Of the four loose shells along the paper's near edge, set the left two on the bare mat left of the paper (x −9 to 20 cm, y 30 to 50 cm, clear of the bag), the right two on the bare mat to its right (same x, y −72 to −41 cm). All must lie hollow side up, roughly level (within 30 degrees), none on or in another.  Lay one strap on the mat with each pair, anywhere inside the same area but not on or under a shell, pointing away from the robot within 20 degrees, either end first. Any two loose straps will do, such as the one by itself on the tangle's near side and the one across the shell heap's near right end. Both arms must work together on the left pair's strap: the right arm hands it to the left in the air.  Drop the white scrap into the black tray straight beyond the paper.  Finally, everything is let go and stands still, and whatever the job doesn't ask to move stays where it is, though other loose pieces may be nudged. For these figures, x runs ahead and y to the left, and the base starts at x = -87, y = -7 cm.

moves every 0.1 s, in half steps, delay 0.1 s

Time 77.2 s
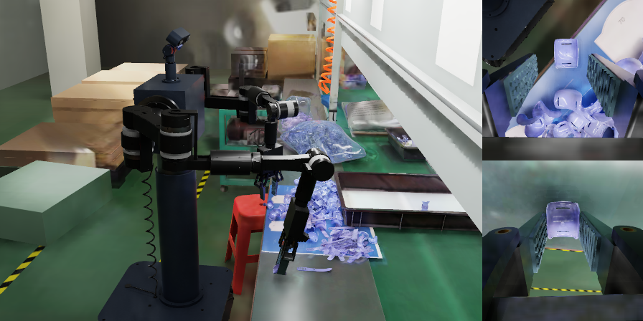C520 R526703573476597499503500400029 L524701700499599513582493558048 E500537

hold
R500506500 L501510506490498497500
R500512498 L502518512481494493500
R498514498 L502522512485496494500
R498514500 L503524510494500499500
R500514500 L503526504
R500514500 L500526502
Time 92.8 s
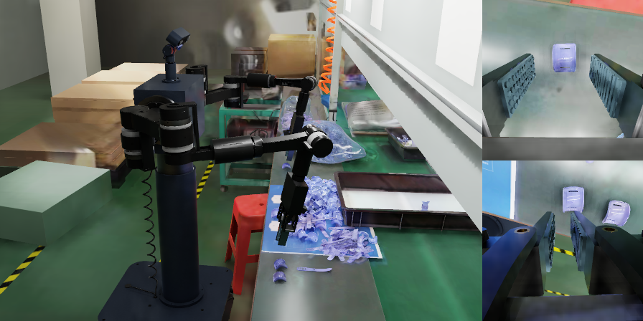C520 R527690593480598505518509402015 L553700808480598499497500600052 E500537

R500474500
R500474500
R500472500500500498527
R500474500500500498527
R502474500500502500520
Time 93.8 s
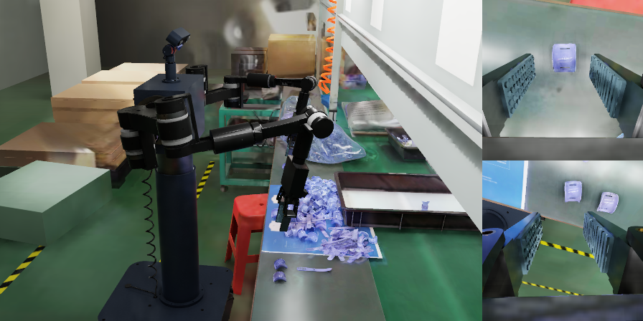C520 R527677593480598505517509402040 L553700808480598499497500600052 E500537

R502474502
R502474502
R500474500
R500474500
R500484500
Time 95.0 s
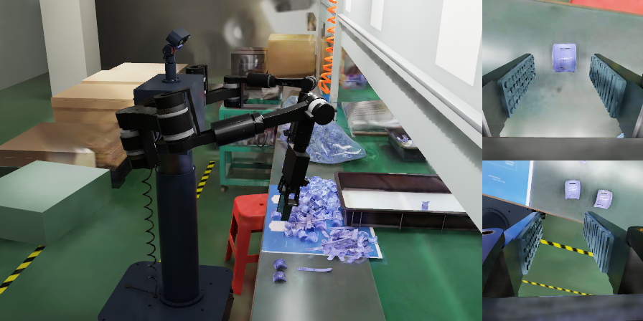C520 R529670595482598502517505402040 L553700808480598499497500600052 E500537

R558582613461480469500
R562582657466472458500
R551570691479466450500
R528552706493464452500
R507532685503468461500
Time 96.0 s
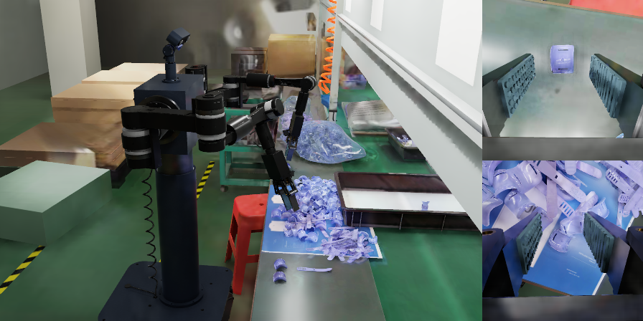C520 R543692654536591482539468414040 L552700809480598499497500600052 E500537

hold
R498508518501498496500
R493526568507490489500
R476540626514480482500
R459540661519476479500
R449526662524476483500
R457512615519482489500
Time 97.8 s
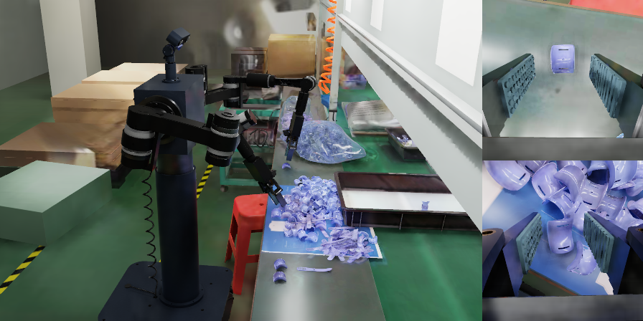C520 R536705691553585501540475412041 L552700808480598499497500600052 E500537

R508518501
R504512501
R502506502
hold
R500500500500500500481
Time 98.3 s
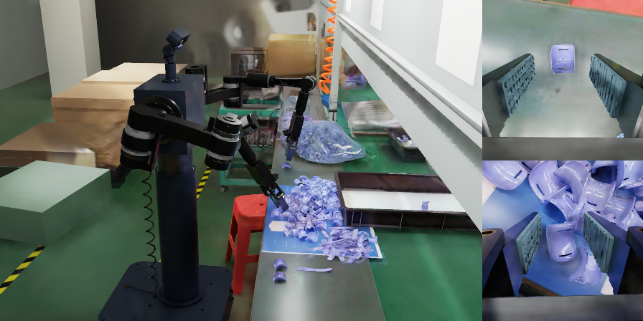C520 R538708691553585501540475412041 L552700808480598499497500600052 E500537

R500500500500500500481
R500500502500500500486
R500500502500500500493
R500500500500500500493
R500500500500500500493
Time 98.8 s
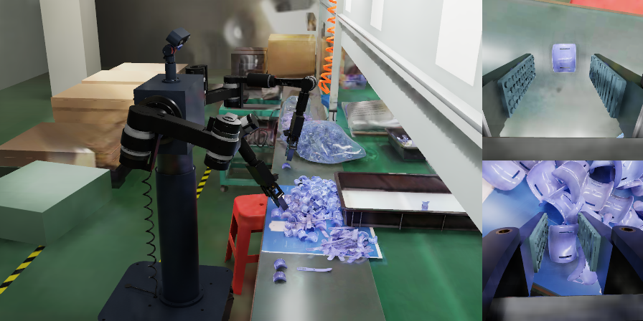C520 R538708691553585500540475412029 L552700808480598499497500600052 E500537

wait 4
R500490500
R500478500
R502472500
R500472500
R500476500511502507490
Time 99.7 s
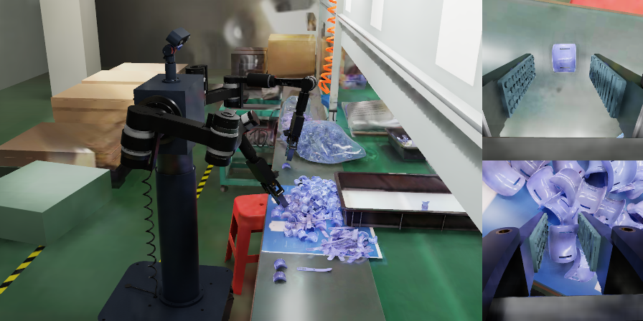C520 R538704690553585500540475412029 L552700808480598499497500600052 E500537

R500480500522506515490
R503482495527510519504
R504484497531510518500
R502484500531510520500
R502484498531512520490
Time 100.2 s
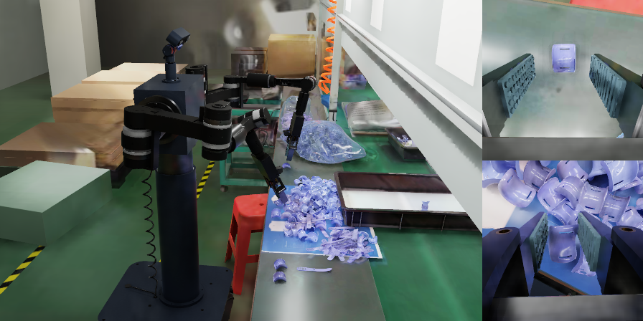C520 R538700692541590517537501407029 L552700808480598499497500600052 E500537

R502484498531512520490
R502484498531510520504
R502484498533512520500
R500484498533512520500
R500486498531510520490
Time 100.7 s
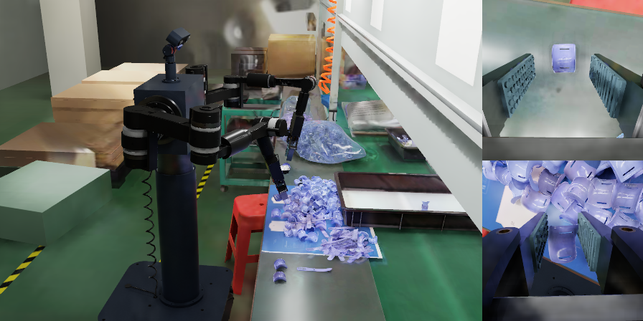C520 R538695692528587540525534409029 L552700808480598499497500600052 E500537

R502486498531510520490
R500486500531512522504
R502484498531512522500
R500484500533510520500
R500486500533512520490
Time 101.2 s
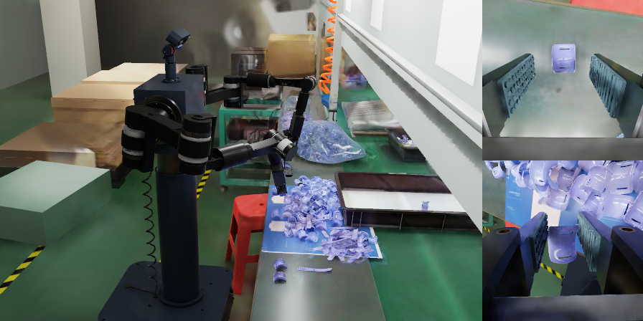C520 R537691693516576562510562422029 L552700808480598499497500600052 E500537

R500486498531512522490
R500486498531510522504
R500486500531510522500
R500484500531512522500
R500492500518508514490
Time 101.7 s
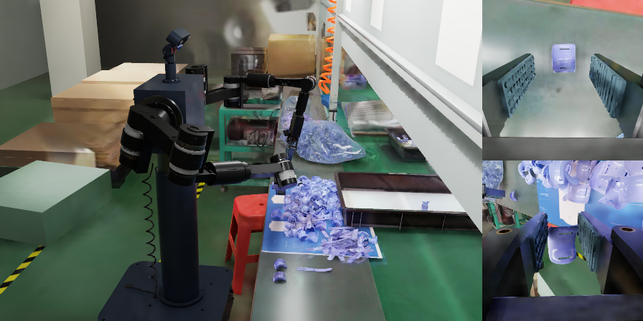C520 R536687694510558581490582443029 L552700808480598499497500600052 E500537

R500500498505502505490
R500500500500500500504
hold
hold
R500500498500500500490
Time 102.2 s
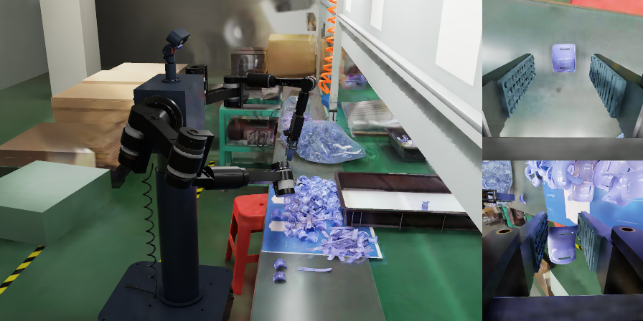C520 R537687693510554584485584448029 L552700808480598499497500600052 E500537

hold
R505488503504506501504
R521462503515520504500
R536434499525536509500
R545424488530546514490
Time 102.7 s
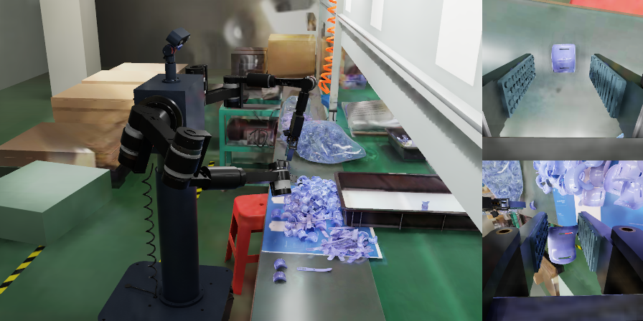C520 R540681694518548586479587456029 L552700808480598499497500600052 E500537

R542432480526544515490
R528458480517530510504
R511484488506512503500
R501498496
R500500500500500500490
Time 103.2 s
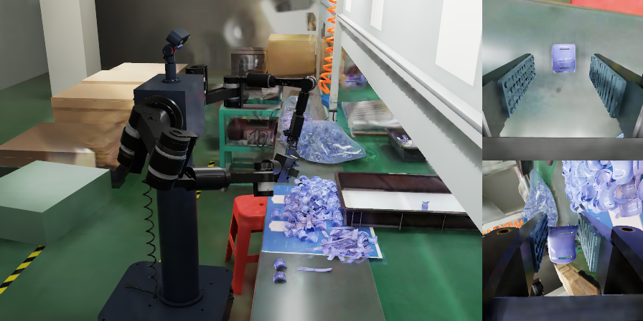C520 R547669691537536586463590478029 L552700808480598499497500600052 E500537

hold
R500500500500500500504
L502492500
L500484500
R500500500500500500490 L500480500
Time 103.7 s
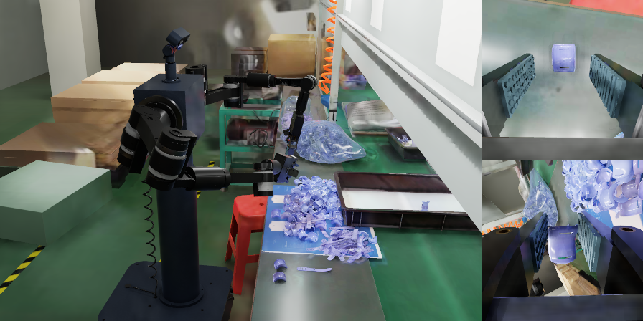C520 R547669691537536586463590478029 L552699808480598499497500600052 E500537

L500480500
R500500500500500500504 L500488500
hold
hold
R500500500500500500490
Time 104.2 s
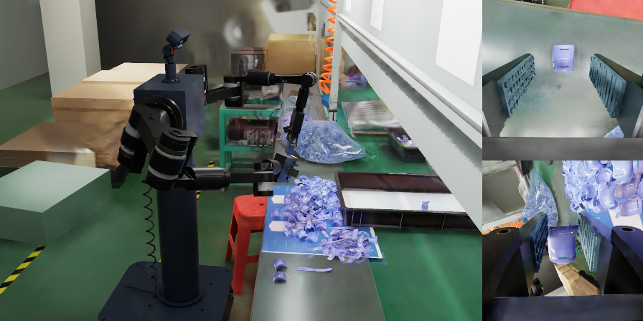C520 R547669691537536586463590478029 L552696808480598499497500600052 E500537

L499502494498502500500
R500500500500500500504 L493508475492504501500
L487516447484508502500
L480520424476512505500
R500500500500500500490 L470522401469514506500
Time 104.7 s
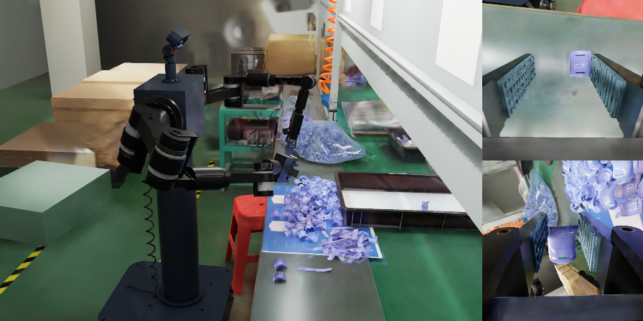C520 R547669691537536586463590478029 L550698801477597492501508600052 E500537

L462518382461516507500
R500500500500500500504 L456512367457516508500
L450502353452512506500
L447490346446510507500
R500500500500500500490 L449474347445506510500
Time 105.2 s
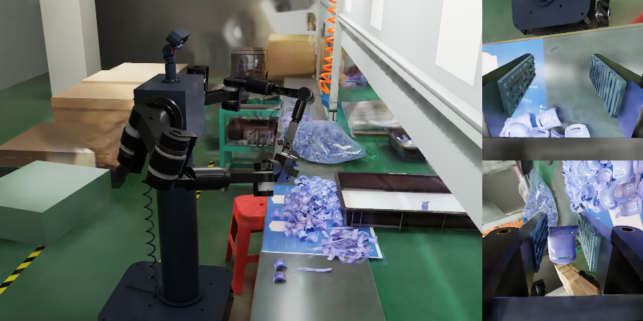C520 R547669691537536586463590478029 L539700766468586459513546588052 E500537

L453460351445502512500
R500500500500500500504 L460448356443496512500
L470438367445490511500
L482432381449486513500
R500500500500500500490 L496430398451482513500
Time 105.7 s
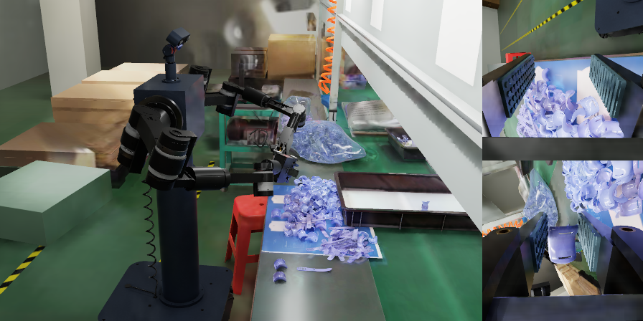C520 R547669691537536586463590478029 L529687729464551422505584554052 E500537

L508432412455478514500
R500500500500500500504 L519440429462476515500
L529450446468476516500
L535460459472476516500
R500500500500500500490 L536470471478478515500
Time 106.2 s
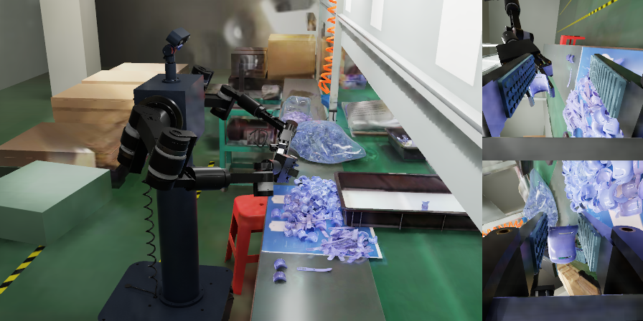C520 R547669691537536586463590478029 L533671709478515404486597519052 E500537

L534480479484480514500
R500500500500500500504 L528486486487482512500
L521494491491488509500
L514498496495494505500
R500500500500500500490 L508500499
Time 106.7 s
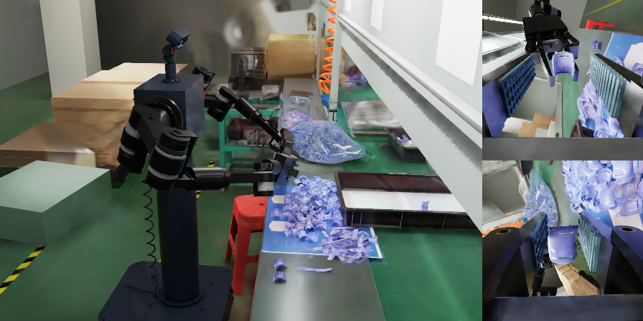C520 R547669691537536586463590478029 L540666705491501400474597503052 E500537

hold
R500500500500500500504
hold
hold
R500500500500500500490 L499502490499492504500
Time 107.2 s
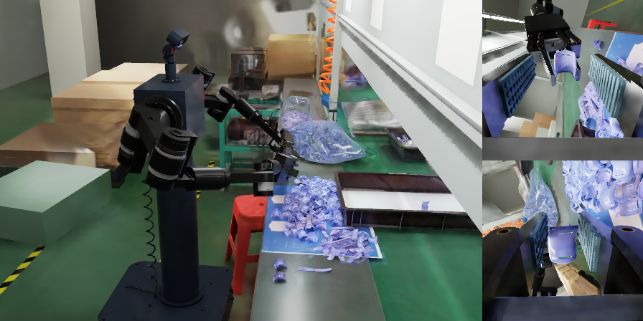C520 R547669691537536586463590478029 L540666704491500400474597502052 E500537

L497502480495486507500
R500500500500500500504 L495500478493486509500
L497502478493486509500
L497502476497492506500
R500500500500500500490 L499500476
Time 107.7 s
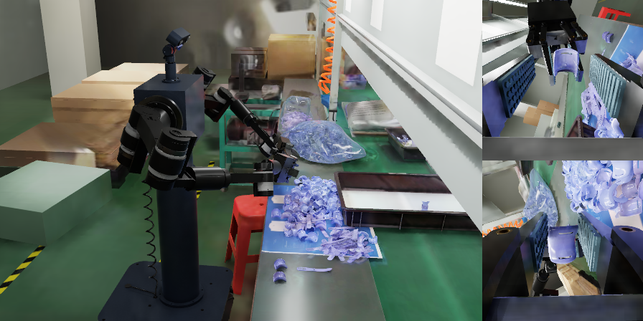C520 R547669691537536586463590478029 L540666699502495400469595495052 E500537

L501498478
R500500500500500500504 L499498478
L500500486
L501500492
R500500500500500500490 L502500498500500500468
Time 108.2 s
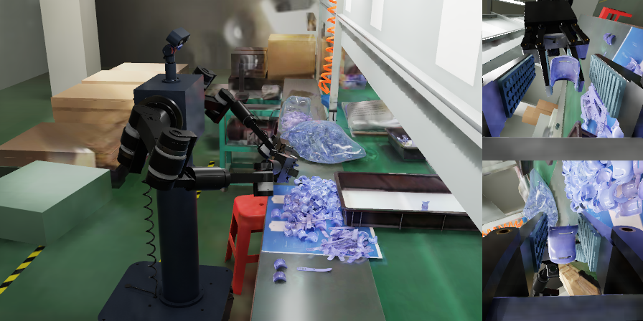C520 R547669691537536586463590478029 L539666695503495400468595495052 E500537

L500500500498500500468
R500500500500500500504 L500500500500500500477
L500500498500500500495
L500500500500500500494
R500500500500498498490 L500500500500500500494
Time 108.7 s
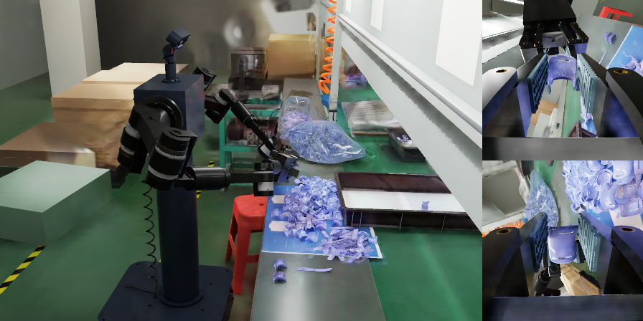C520 R547669691537536586462590479029 L540666694503495400468595495027 E500537

R500500500500498500517 L500498500500500500504
R500500500500500500518
R498500500500500500515
R500500500500500500505
hold
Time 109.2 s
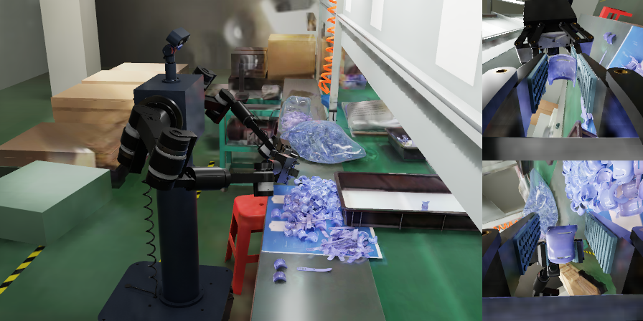C520 R547669691537536586463590478043 L540666694503495400468595495027 E500537

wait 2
R497496492
R494494485
R496494484
R496494486
R494494489
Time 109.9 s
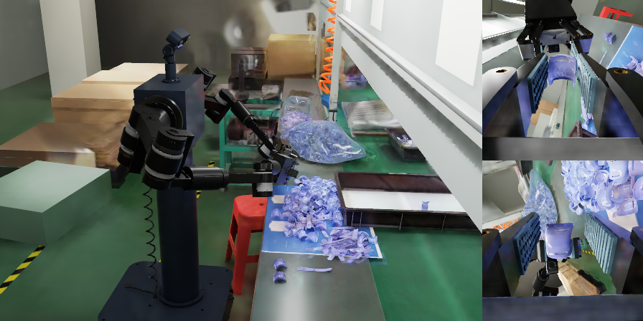C520 R546668689536536586463590478043 L540666694503495400468595495027 E500537

R496494488
R497494490
R497488490 L499492504
R494480489 L499482510
R496476488 L500476512
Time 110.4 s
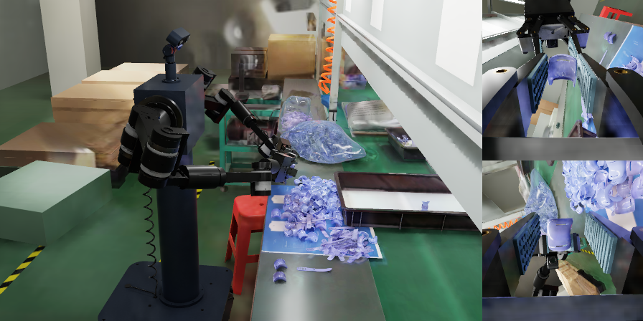C520 R544666686536536586463590478043 L540665695503495400468595495027 E500537

R499476490 L500476512
R499486494 L501486508
R500496498 L503496504
hold
hold
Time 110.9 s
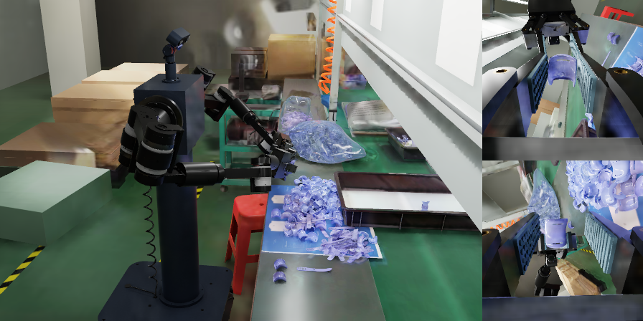C520 R544662684536536586463590478043 L540661697503495400468594494027 E500537

L498500500499502496500
L493502507504504485500
L488504516508506473500
L485508524511510462500
L482516533516516451500
L482526545520518443500
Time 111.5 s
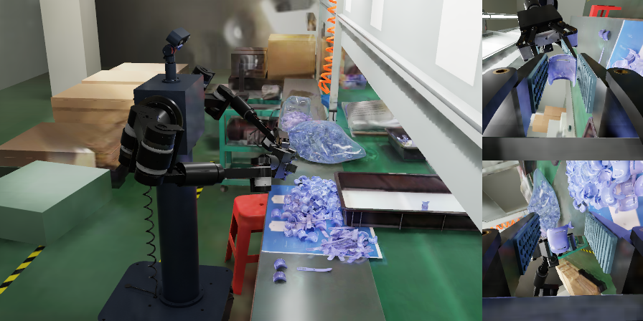C520 R544662684537536586463590478043 L537663700497502400489599502027 E500537

L486538558526520436500
L488550572529524433500
L493562586531528433500
L504572602535528433500
L514576619540528436500
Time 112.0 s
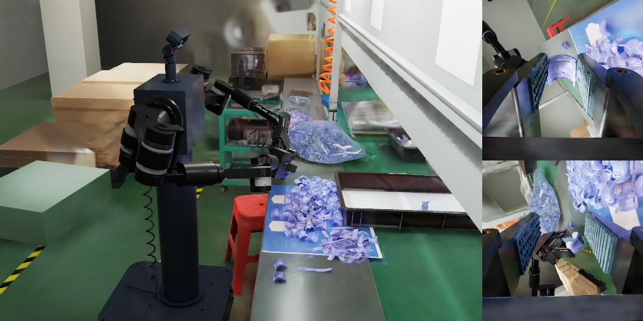C520 R544662684537536586463590478043 L534675718485532407550584521027 E500537

L525578636543530442500
L534574647545530445500
L539566656546526451500
L540556660543524460500
L540544660542522466500
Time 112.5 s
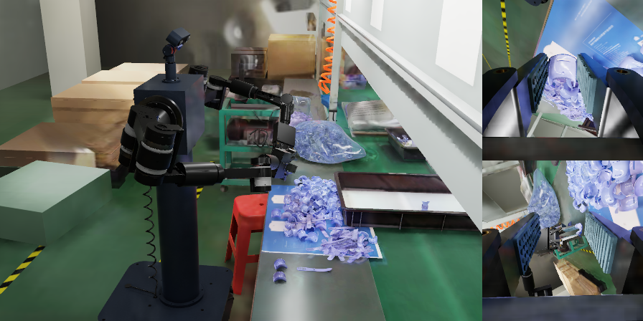C520 R544662684537536586463590478043 L541694755490572431589537526027 E500537

L537532650539518473500
L531522635534514479500
L523514612528510486500
L515508583521506489500
L509504549513504494500
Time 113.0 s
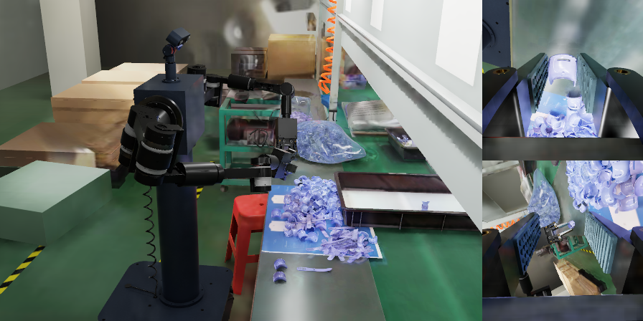C520 R544662684537536586463590478043 L550701789499590457597510521027 E500537

L503502520
L501500504
hold
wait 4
R500502502498498498500
R498506502493494491500
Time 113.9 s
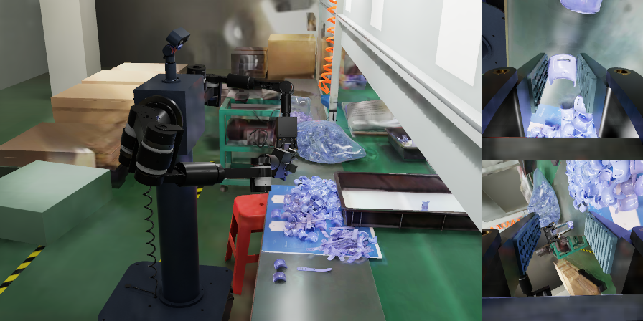C520 R544662685536536586463590478043 L551702794501592461598508521027 E500537

R499514504487486482500
R501524504480478474500
R501530504474470469500
R502538500469466462500
R503544495464460456500
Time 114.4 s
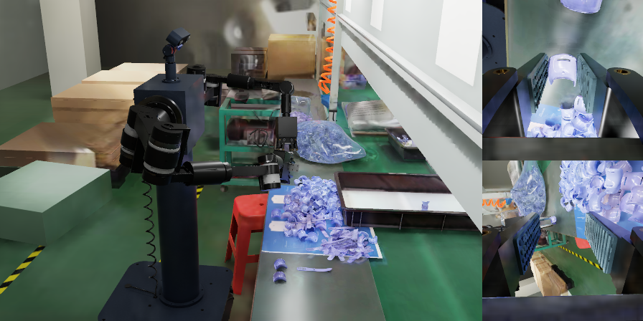C520 R543668685529544585490590457043 L551702794501592461598508521027 E500537

R507550489460456455500
R512554482458452455500
R514558472456448456500
R517558463456446456500
R520556457456446460500
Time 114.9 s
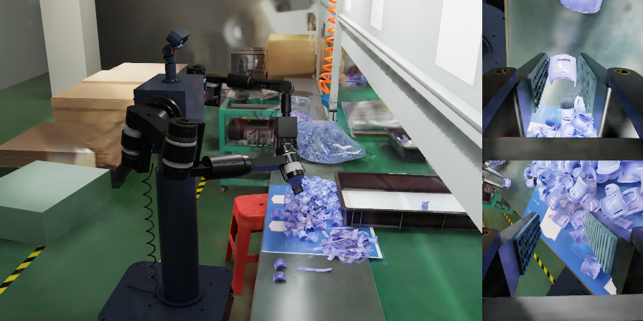C520 R546682679516565574548561436043 L551702794501592461598508520027 E500537

R523552448455446464500
R526544442455446468500
R528536436458448471500
R526528436461452477500
R524518436463458483500
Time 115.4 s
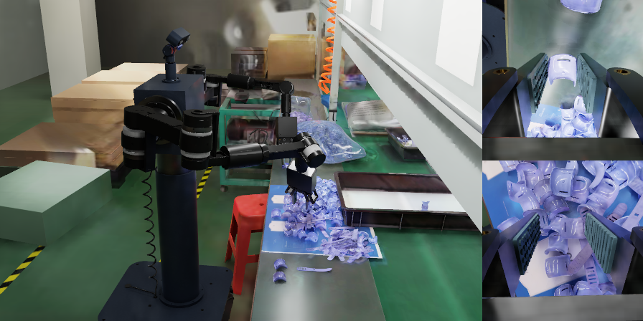C520 R552694664508587549589516457043 L551702794501592461598508520027 E500537

R520510441466462486500
R517506447470468490500
R514502458477474493500
R512500468483480496500
R506500483490490497500
